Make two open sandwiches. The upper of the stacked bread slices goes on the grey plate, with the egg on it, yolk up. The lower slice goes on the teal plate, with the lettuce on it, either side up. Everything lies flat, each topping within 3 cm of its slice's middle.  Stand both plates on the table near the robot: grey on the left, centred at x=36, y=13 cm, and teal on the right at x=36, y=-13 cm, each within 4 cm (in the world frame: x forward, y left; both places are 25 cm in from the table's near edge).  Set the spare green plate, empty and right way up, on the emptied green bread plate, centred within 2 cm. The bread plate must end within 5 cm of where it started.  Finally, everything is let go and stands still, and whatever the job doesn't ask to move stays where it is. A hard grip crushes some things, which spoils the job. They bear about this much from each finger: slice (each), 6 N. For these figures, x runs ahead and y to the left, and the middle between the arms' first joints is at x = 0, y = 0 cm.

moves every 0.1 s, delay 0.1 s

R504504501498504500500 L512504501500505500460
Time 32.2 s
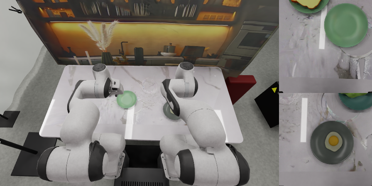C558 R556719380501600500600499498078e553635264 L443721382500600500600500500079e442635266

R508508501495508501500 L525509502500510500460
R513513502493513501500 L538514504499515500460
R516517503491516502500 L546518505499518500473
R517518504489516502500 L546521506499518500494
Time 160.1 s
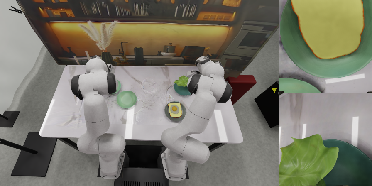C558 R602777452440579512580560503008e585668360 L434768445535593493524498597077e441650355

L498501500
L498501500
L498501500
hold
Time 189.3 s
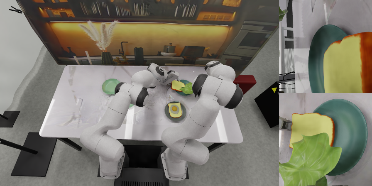C558 R611766427439579511579561503008e585652346 L575780450583551475451586514077e482698370

L503510498504500516500
L505512498505500519500
L506510498505499518500
L506508500504499516500
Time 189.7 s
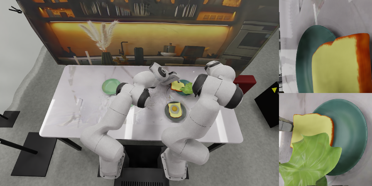C558 R611766427439579511579561503008e585652346 L575784449575562477441579517077e484698369

L497503503503499511500
L488499506502499507500
L482495508501499505500
L478492508500499504500
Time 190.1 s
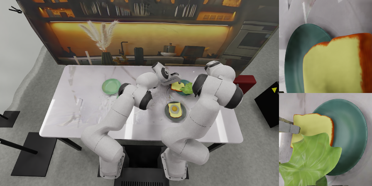C558 R611766427439579511579561503008e585652346 L575786449570569479434573520077e487698367

L480485505
L483479502
L486477498
L488478496
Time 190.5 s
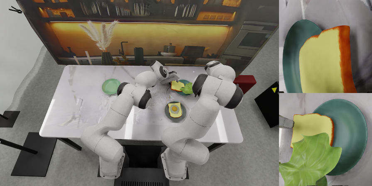C558 R611766427439579511579561503008e585652346 L571784453569570482433572520077e486696368

L496483492498502502500
L504489489498502502500
L510495487497502502500
L515498486497501502500
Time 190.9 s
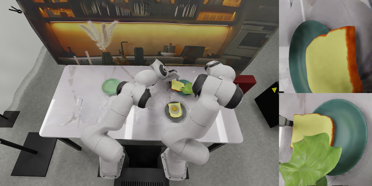C558 R611766427439579511579561503008e585652346 L571781453569570482433571521077e485693367

L518501487497501502500
L519503489
L520503492
L520503495
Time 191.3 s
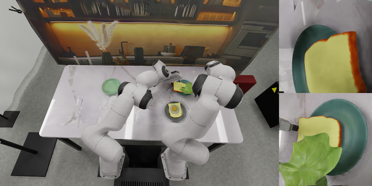C558 R611766427439579511579561503008e585652346 L576781449568570480433571520077e487694366

L516502498
L515503500
L513504501
L513505501
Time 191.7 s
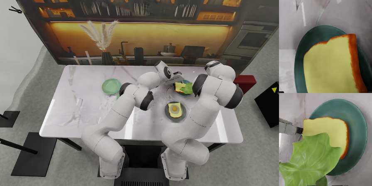C558 R611766427439579511579561503008e585652346 L580781447568570479433571520077e489696365

L512504501
L512505500
L512506500
L513507499
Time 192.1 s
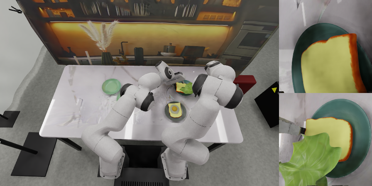C558 R611766427439579511579561503008e585652346 L582782447568570479433571520077e490698365

L511506500
L509505500
L506504501
L505503501
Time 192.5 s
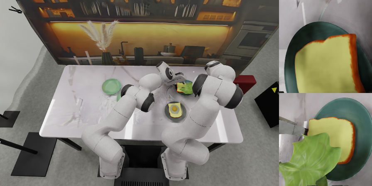C558 R611766427439579511579561503008e585652346 L584783446568570479433571520077e491700365

L505502501
L505502501
L504502501
L503502501
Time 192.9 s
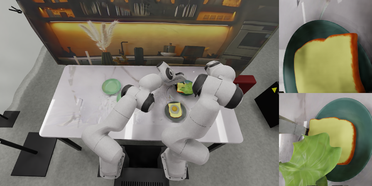C558 R611766427439579511579561503008e585652346 L584783446568570479433571519077e491700365

hold
hold
hold
hold
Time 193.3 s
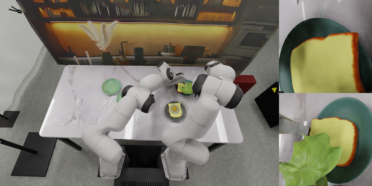C558 R611766427439579511579561503008e585652346 L585784446568570479432571519077e491702365

hold
hold
hold
hold
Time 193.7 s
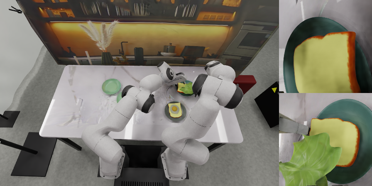C558 R611766427439579511579561503008e585652346 L585784447568571480432571519077e491702365

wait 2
R506501510 L497495499500500500460
R512503520 L494491500500500500460
R518505531 L489479501500500500463
R523508538 L484467502500500500484
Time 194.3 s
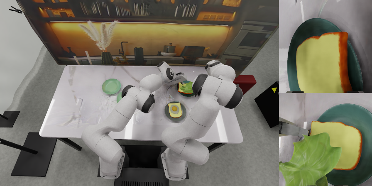C558 R612766429439579512579561503008e585653347 L585784447568571480432570520029e491701365

R522509535 L471463500500504500505
R520510530 L459463496499509501500
R517509523 L453470492498512502500
R515507517 L447480488499515502500
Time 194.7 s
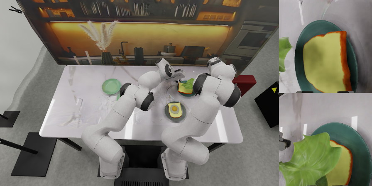C558 R617767439439578513579561503008e588660352 L579776450566572480431569522022e489695365

R513504513 L446488485499517502500
R512503510 L445493482500519501500
R509502506 L459494483499516500500
R508502503 L459494483500516500500
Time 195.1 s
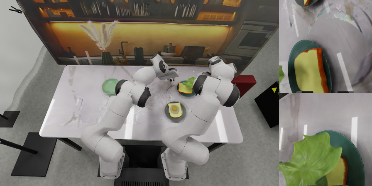C558 R619768443439578513579562503008e590664354 L565774450560574471433567532022e484688367

R506502501 L457493483500518500500
R506501500 L451493483500520501500
R505501500 L460492486500515500500
R505501500 L459491486500515499500
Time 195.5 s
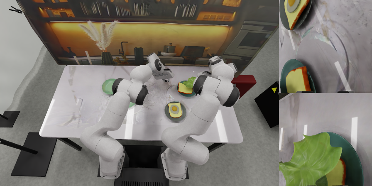C558 R620769443439578513579562503008e591664355 L553774449553576463436565542022e480686368

R504501500 L457492485500517499500
R503501500 L451493483500520500500
L461492485500515499500
L460491486500515499500
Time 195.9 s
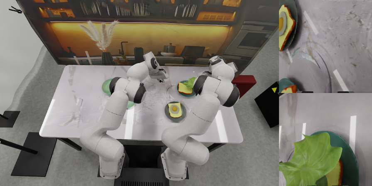C558 R621769443439579511579561503008e591665355 L541775448546578457442563552022e477683369

L458492485501517499500
L452492484501520499500
L462491485500515498500
L461491485500515498500
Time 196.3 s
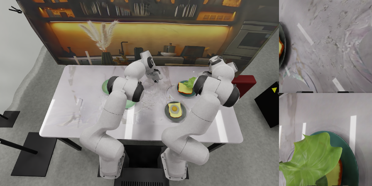C558 R621769443439579511579561503008e591665355 L529775447537580453448560561022e474681370

L458492484500517498500
L453492483500520498500
L463492485499515498500
L462491485500515498500
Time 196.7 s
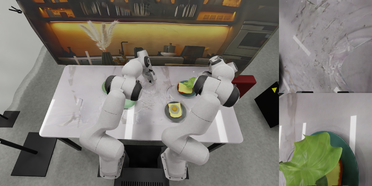C558 R621769443439579511579561503008e591665355 L517775446529581449457558569022e471679370

L459492485500517498500
L453492483500519498500
L463491484499515497500
L462491484499515497500
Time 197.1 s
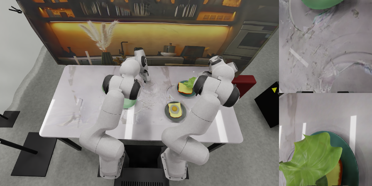C558 R621769443439579511579561503008e591665355 L505775446520583447466556575022e469677370

L459492484500517497500
L454493483500519497500
L465492484500515497500
L465492484499515496500
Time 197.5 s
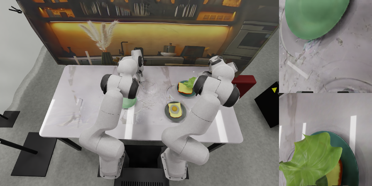C558 R621769443439579511579561503008e591665355 L493776445511584447477554581022e467675370

L466492484500515496500
L466493484500515497500
L474493486500511497500
L478494487500510496500
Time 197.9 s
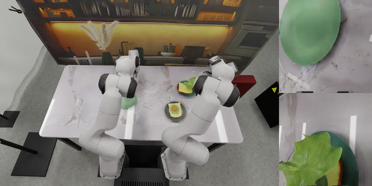C558 R621769443439579511579561503008e591665355 L483775444504584446487554583022e465673369

L481495488500509496500
L483496488501509496500
L484496489501508496500
L486496490501507496500
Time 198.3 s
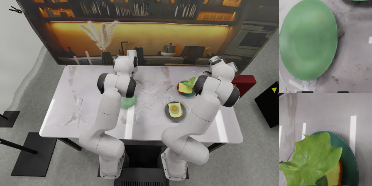C558 R621769443439579511579561503008e591665355 L477775444501584446493554584022e464671368

L490496490501506497500
L491496491501506497500
L491497491501506497500
L490497491501506496500
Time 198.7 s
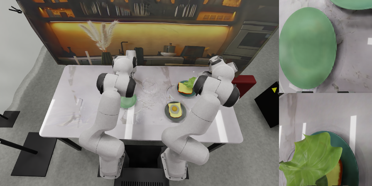C558 R621769443439579511579561503008e591665355 L474775443498584446496553584022e463670368

L490497491501505496500
L493497491500504496500
L495496491500504496500
L497496491500503497500
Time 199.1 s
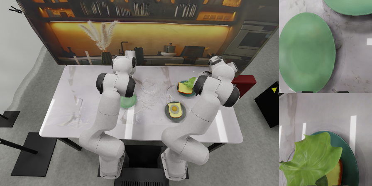C558 R621769443439579511579561503008e591665355 L472775443497585447498553585022e463670368

L498496491500503497500
L499496491500503497500
L499496491500503497500
L499497492500502497500
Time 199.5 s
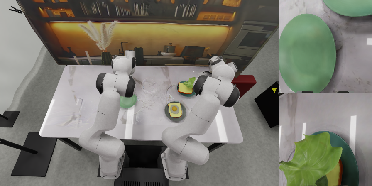C558 R621769443439579511579561503008e591665355 L472775443497585447499553585022e463669368

L500497494
L501499496
L502500499
hold
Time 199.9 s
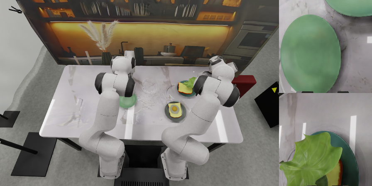C558 R621769443439579511579561503008e591665355 L472774441498585447502553585022e462667366

L500502501
L500501502
L499501502
L500501502
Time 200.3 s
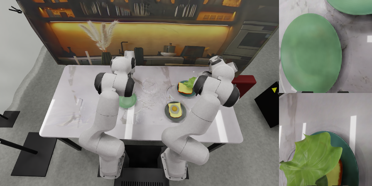C558 R621769443439579511579561503008e591665355 L472774441498585447502553585022e462667366

hold
L501501502
L501501502
hold
R488507500 L494511503
R476513500 L488521504
R467520500 L482533506
R463523501 L478540506
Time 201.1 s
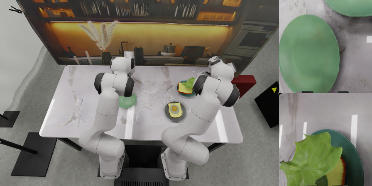C558 R617771443439578510579561503008e591665355 L470776441498585447502553585022e461668367

R472518502 L483533506
R482517502502502498500 L487529504
R491517502502502499500 L492526502
R497513502503502499500 L496518502
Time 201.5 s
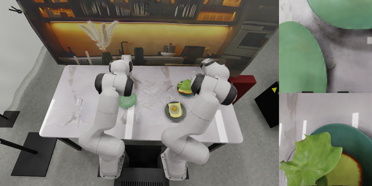C558 R609777443439579509579561503008e588665356 L464786441498585447501553585022e460673370

R499514502503502499500 L499515500
R500516504503501499500 L500513498
R500514505 L500509498
R500512506 L500506499
